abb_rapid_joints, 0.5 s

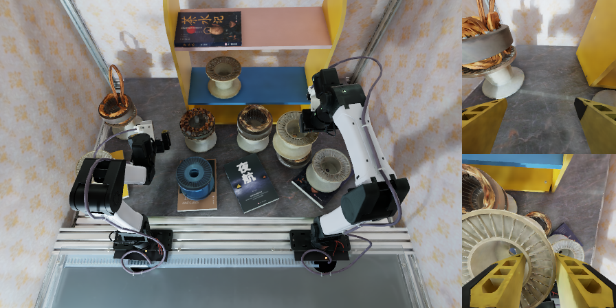R joints 8 86 93 -79 3 6, 309 -264 243, 31 0 -95, 4 -100 1, 37. L joints 0 90 22 46 -11 -4, 388 316 88, 91 15 -38, 16 -99 -1, 93. Camera -177 -13 949, 48 1 -87, 0 -100 -1
T_ROB_R: MoveAbsJ [8.2,85.8,92.9,-79.0,2.8,5.9], vmax, fine, tool0;
T_ROB_R: g_MoveTo 36.7;
T_ROB_L: MoveAbsJ [0.1,90.1,22.0,45.9,-11.3,-3.6], vmax, fine, tool0;
T_ROB_L: g_MoveTo 93.0;

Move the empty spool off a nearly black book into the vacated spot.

T_ROB_R: MoveAbsJ [-3.6,95.3,102.9,-82.4,1.9,3.8], vmax, fine, tool0;
T_ROB_R: g_MoveTo 0.0;
